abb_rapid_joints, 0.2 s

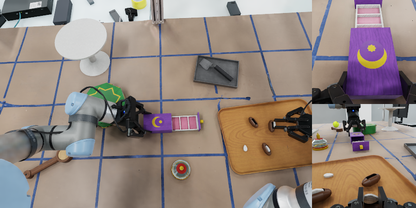R joints 33 -57 113 -75 -49 -167, 416 -449 42, 15 95 -26, 99 -16 0, 23. L joints -91 -112 -131 -25 45 87, 440 44 29, 0 -71 -71, -100 -1 0, 71. Camera 180 -19 796, 41 4 -91, -2 -100 -5
T_ROB_R: MoveAbsJ [33.5,-57.5,112.9,-75.0,-49.0,-167.5], vmax, fine, tool0;
T_ROB_R: g_MoveTo 22.8;
T_ROB_L: MoveAbsJ [-91.2,-112.5,-130.6,-24.9,44.9,87.4], vmax, fine, tool0;
T_ROB_L: g_MoveTo 71.2;

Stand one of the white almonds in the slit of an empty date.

T_ROB_R: MoveAbsJ [34.0,-57.4,113.6,-76.1,-48.7,-167.0], vmax, fine, tool0;
T_ROB_R: g_MoveTo 22.6;
T_ROB_L: g_MoveTo 51.6;
